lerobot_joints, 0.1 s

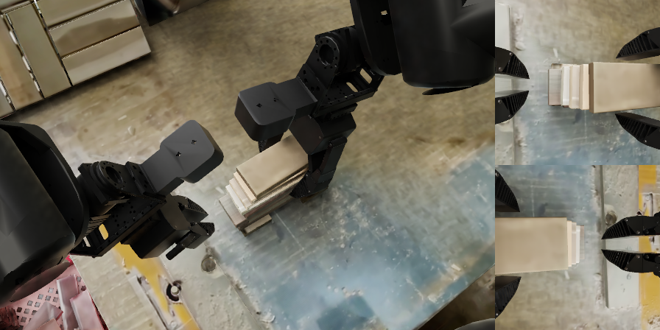R joints 54 -128 -55 -124 -61 43 41, 388 -134 76, -1 32 -95, 100 6 0, 70. L joints -119 35 -119 -118 88 41 -13, 380 0 57, 3 -45 -89, -100 -6 0, 13. Camera 158 46 670, 40 -21 -89, -47 -88 0
{"right_j1.pos": 54.2, "right_j2.pos": -128.2, "right_j3.pos": -55.2, "right_j4.pos": -123.8, "right_j5.pos": -61.0, "right_j6.pos": 43.4, "right_j7.pos": 40.6, "right_grip.pos": 74, "left_j1.pos": -118.6, "left_j2.pos": 34.8, "left_j3.pos": -118.9, "left_j4.pos": -117.8, "left_j5.pos": 87.8, "left_j6.pos": 40.9, "left_j7.pos": -13.5, "left_grip.pos": 14}

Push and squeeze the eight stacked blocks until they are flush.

{"right_j1.pos": 53.8, "right_j2.pos": -126.9, "right_j3.pos": -54.5, "right_j4.pos": -124.1, "right_j5.pos": -59.7, "right_j6.pos": 42.9, "right_j7.pos": 41.7, "right_grip.pos": 74, "left_j1.pos": -119.0, "left_j2.pos": 33.7, "left_j3.pos": -118.8, "left_j4.pos": -117.6, "left_j5.pos": 89.2, "left_j6.pos": 42.2, "left_j7.pos": -12.2, "left_grip.pos": 14}
